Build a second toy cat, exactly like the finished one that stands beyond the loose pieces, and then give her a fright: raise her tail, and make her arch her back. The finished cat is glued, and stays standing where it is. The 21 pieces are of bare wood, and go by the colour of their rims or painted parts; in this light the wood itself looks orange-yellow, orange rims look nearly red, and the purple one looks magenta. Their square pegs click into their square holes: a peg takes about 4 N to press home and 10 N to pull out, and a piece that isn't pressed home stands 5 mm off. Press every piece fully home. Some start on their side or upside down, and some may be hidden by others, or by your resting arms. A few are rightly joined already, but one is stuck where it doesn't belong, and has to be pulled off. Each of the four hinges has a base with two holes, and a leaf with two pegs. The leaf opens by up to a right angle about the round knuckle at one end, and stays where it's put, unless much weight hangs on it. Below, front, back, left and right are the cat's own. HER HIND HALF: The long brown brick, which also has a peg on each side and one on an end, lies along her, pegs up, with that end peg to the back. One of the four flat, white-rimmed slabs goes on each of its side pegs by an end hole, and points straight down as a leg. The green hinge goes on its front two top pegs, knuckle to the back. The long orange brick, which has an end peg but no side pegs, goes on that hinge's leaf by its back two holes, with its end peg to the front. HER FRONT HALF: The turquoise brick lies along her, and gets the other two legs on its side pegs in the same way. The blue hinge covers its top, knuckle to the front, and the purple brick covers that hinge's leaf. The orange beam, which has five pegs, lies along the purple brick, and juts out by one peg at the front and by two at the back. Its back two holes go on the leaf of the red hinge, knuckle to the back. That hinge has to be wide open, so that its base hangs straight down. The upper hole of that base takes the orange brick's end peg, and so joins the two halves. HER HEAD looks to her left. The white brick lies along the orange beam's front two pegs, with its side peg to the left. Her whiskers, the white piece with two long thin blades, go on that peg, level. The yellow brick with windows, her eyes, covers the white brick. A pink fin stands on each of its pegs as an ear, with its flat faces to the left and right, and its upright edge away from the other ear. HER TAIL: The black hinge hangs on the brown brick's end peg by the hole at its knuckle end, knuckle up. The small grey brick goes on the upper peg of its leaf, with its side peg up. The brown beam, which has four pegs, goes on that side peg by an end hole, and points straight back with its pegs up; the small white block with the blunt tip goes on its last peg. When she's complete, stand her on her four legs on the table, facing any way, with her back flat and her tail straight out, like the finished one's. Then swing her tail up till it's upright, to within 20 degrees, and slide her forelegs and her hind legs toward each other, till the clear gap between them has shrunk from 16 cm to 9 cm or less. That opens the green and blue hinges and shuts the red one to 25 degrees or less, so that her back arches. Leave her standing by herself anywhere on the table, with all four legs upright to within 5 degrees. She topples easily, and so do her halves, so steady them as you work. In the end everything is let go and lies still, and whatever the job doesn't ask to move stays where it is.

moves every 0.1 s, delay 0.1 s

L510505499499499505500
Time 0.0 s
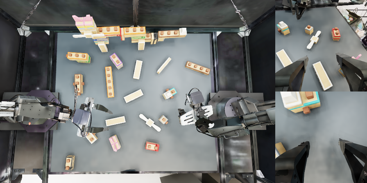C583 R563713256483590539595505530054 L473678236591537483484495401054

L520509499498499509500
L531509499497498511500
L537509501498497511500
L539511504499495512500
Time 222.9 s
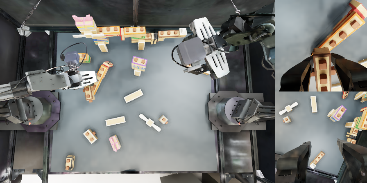C583 R534630287460592494463490592048 L451692281505598517598492518031

L537475472498496495490
L532480476498497496490
L533484476498497498490
L535486474498496499490
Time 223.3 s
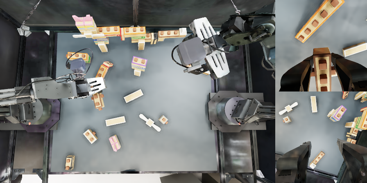C583 R534630287460592494463490592048 L461685273508599515596489524031

L533487475498497498490
L534491474499498499490
L536494473499497500490
L534496473499497500490
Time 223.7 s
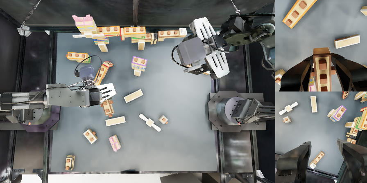C583 R534630287460592494463490592048 L473683265506599513594490532031

L533499473499497501490
L533502472499497501490
L533502471499497501490
L531504470499498501490
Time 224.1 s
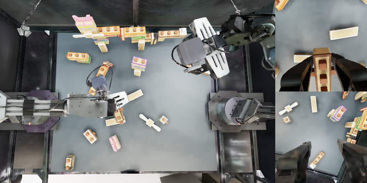C583 R534630287460592494463490592048 L482685258502599513593493536031

L530507468499498501490
L528508469499498501490
L526509468500497501490
L525510467500497501490
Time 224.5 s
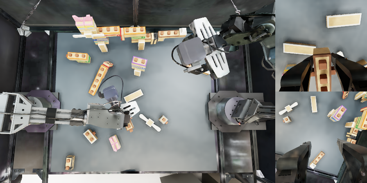C583 R534630287460592494463490592048 L492691247497599512591498541031

L522509469500498501490
L520511469500498501490
L519512469500498500490
L515508474
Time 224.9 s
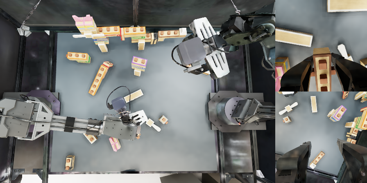C583 R534630287460592494463490592048 L498699239492599513589501546031

L513507476500500499490
L512505479500499499490
L510505480
L508500484500500499490
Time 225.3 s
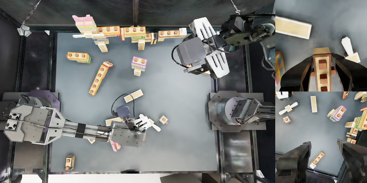C583 R534630287460592494463490592048 L502705233490599514588502548031

L507498486
L507498488499500498490
L506497488
L506497488499500498490
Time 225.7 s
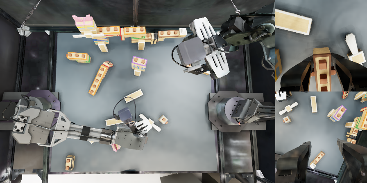C583 R534630287460592494463490592048 L503709230488598514587503549031

L506496488
L506496487
L506495488
L506493490
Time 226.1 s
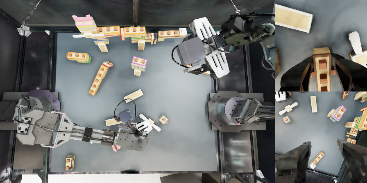C583 R534630287460592494463490592048 L503711228488598514587504549031

L506490491
L505490493
L505489493
L505489493
L505489493
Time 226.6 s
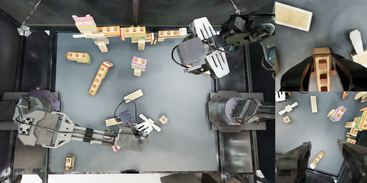C583 R534630287460592494463490592048 L503712228488598514587504549031

L504490494
L502492496
L502493498
L502493499
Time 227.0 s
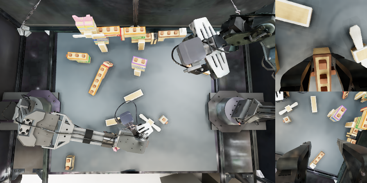C583 R534630287460592494463490592048 L504711226489598514588503548031

L502494500
L500497500
hold
hold
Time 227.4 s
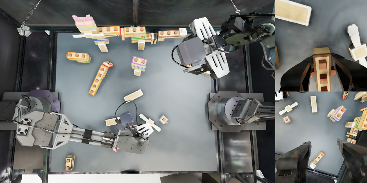C583 R534630287460592494463490592048 L504710226490599513587502548031

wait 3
L500503500
L500506501501499501490
L499507501
L499510500
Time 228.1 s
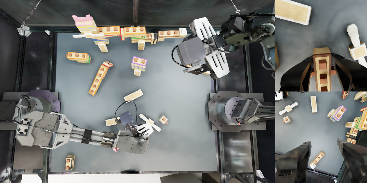C583 R534630287460592494463490592048 L505709226490599513587502549031

L500511500
L499512500
L498513501
L498513501
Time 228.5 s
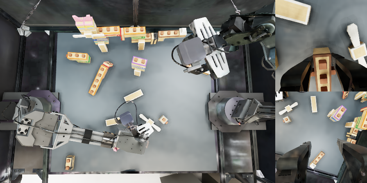C583 R534630287460592494463490592048 L505710226491599513587501549031

L497512501
L497511501
L497510501
L496510501
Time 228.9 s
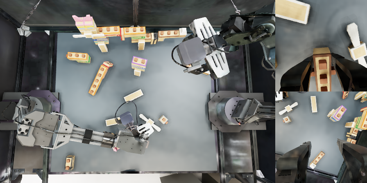C583 R534630287460592494463490592048 L505711226491599513587501549031

L497507501
L498505501
L499503500
L499502500
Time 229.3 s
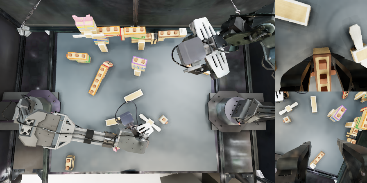C583 R534630287460592494463490592048 L505712226490599514587502549031

L499502500
hold
L499501500500500500519
L499501500500500500519
L499501500500501500516
hold
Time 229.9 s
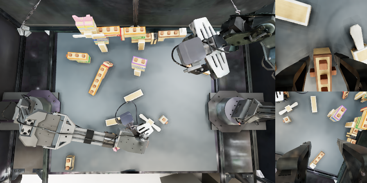C583 R534630287460592494463490592048 L505713226490599514587502549047

hold
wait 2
L501489499
L502479499
L503469502499499499500
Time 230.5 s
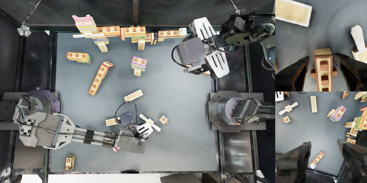C583 R534630287460592494463490592048 L504713226488598514587503549048

L506461506497498498500
L505458519495496496500
L503459532494494496500
L501464542493493496500
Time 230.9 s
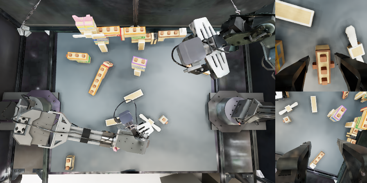C583 R534630287460592494463490592048 L504703228488599511587505550048

L496472544494492497500
L494477540494493497500
L491478538494493496500
L490479538494493496500
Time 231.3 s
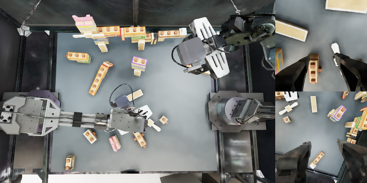C583 R534630287460592494463490592048 L502696243490599504582506556048

L489480540494493496500
L492486528496495497500
L490486527496494496500
L487485528495494496500
